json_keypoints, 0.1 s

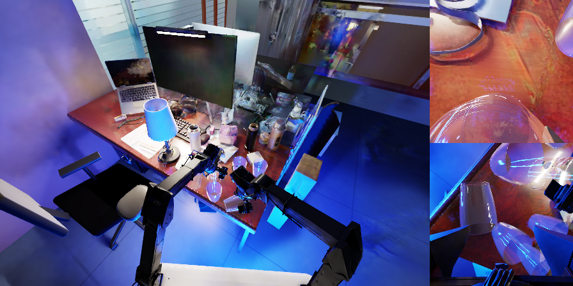R 326 -20 135, 41 17 -90, 86 25 44, 88. L 477 89 76, 44 -20 -88, -40 -92 2, 73. Camera -52 56 846, 69 4 -73, 6 -100 0
{"right": {"points": [277.0, -40.8, 242.3, 279.3, -33.9, 111.0, 372.3, -6.6, 158.3]}, "left": {"points": [424.2, 113.1, 181.5, 458.1, 45.8, 77.1, 495.2, 131.3, 75.6]}}

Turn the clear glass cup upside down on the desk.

{"right": {"points": [273.3, -39.5, 227.7, 265.3, -49.3, 96.7, 362.0, -18.4, 132.9]}, "left": {"points": [426.1, 111.6, 178.8, 467.1, 57.6, 74.6, 493.1, 117.0, 74.3]}}
